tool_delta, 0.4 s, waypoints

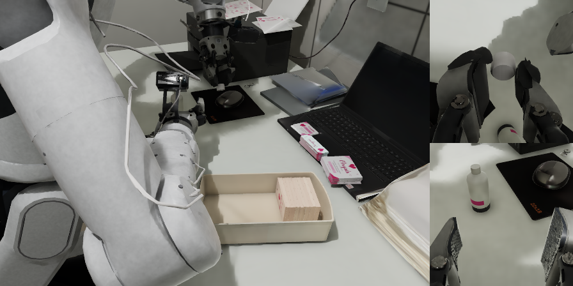R -73 425 762, 4 7 100, 100 0 -4, 71. L 13 384 815, 15 82 -55, -80 -23 -56, 19. Camera 551, 0 58 82, 100 0 0

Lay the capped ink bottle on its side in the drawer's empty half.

R476458571495499500516 L493489490508442482481
